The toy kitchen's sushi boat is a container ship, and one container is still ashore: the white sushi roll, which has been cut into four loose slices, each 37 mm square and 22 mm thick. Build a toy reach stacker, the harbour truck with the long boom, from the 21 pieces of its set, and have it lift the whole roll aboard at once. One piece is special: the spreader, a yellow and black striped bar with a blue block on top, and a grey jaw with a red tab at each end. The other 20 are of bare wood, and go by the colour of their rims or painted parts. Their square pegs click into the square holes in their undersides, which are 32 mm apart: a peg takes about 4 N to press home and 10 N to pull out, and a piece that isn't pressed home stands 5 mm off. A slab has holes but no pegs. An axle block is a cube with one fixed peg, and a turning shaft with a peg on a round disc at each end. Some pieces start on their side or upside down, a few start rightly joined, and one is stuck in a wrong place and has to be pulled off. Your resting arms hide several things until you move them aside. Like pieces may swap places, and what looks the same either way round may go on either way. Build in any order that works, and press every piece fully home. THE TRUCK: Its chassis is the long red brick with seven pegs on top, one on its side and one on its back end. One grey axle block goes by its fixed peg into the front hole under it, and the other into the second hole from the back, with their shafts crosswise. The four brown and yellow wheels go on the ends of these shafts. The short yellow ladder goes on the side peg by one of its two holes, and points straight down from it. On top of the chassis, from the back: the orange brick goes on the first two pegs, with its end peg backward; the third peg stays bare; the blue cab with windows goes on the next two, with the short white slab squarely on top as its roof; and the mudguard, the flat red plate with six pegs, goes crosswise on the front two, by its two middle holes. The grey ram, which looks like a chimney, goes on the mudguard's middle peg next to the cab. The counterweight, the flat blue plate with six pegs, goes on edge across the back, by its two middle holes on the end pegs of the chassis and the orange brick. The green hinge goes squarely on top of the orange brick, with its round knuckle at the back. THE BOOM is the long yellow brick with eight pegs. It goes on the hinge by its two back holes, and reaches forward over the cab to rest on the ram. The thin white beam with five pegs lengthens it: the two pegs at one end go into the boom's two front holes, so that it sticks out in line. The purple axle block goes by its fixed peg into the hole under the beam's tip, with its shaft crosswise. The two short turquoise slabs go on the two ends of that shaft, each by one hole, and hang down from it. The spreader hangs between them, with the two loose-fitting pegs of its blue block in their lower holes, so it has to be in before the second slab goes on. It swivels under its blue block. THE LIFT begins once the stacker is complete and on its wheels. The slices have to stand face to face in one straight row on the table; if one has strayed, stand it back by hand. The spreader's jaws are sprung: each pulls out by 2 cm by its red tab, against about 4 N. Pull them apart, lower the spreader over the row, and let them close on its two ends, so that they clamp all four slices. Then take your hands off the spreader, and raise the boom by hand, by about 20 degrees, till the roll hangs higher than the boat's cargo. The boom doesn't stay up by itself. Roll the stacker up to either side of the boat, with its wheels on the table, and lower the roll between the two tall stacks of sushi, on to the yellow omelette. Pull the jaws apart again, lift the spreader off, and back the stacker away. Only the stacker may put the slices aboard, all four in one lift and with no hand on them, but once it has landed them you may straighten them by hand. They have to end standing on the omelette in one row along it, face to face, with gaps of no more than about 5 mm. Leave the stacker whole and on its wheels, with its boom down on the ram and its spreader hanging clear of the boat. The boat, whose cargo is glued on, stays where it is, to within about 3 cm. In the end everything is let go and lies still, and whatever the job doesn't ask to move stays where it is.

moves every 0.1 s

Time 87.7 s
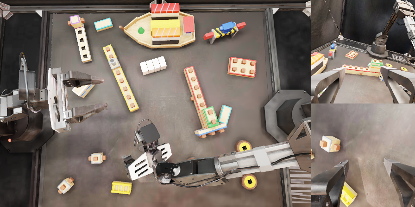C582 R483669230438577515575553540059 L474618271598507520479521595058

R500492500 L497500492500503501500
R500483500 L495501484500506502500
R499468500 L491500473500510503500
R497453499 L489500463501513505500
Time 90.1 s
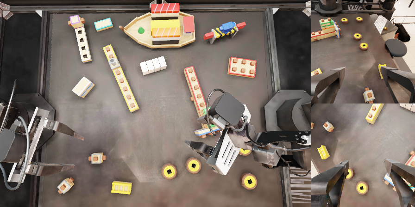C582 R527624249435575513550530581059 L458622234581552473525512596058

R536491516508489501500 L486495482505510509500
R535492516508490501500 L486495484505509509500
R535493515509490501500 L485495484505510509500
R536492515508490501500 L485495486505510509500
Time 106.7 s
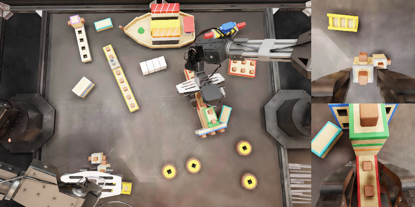C582 R545675267522570433405501470031 L465657218499600500600501502031

L535495509499483499490
L529494508499487499490
L531495510499486499490
L535494510499484498490
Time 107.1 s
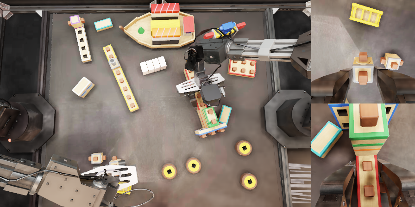C582 R545675267522570433405501470031 L475657222498600501598502519031

L531493508499486498490
L533494511499486498490
L537494511499485498490
L535494510499486498490
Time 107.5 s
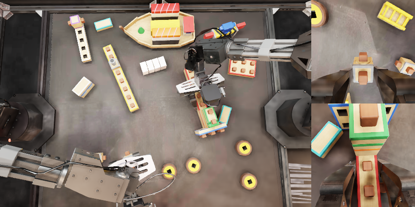C582 R545675267522570433405501470031 L485658226498600501593501537031

L536496512499486498490
L538499512499486498490
L539500512499486498490
L527507508499489497490
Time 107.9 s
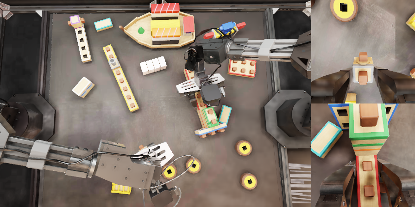C582 R545675267522570432405501470031 L496661231498600501585502552031

L515513503499492497490
L509513499498495497490
L504512498499496498490
L503507498499497498490
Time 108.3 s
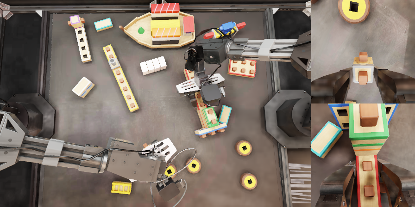C582 R545675267522570432405501470031 L499667231499600500582501558031

L502505499
L502503499
L502503499
L502502499
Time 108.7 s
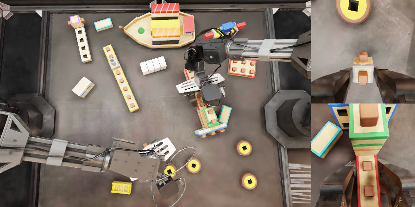C582 R545675267522570432405501470031 L499671231499600500581501558031

L503503499
L502503499
hold
L502496500
